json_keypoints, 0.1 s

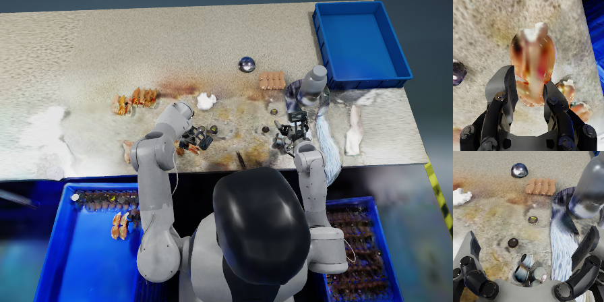R 555 -240 207, 96 15 -24, 15 -99 -3, 126. L 501 220 67, -12 -3 -99, -85 53 9, 29. Camera -42 47 1202, 41 0 -91, -4 -100 -1
{"right": {"points": [440.5, -257.9, 236.0, 544.7, -167.7, 209.0, 566.1, -312.2, 204.3]}, "left": {"points": [515.1, 224.1, 186.0, 479.9, 233.4, 69.1, 521.4, 207.6, 64.8]}}

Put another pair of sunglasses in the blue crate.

{"left": {"points": [500.2, 254.2, 186.2, 459.9, 258.4, 71.2, 498.3, 240.8, 65.1]}}
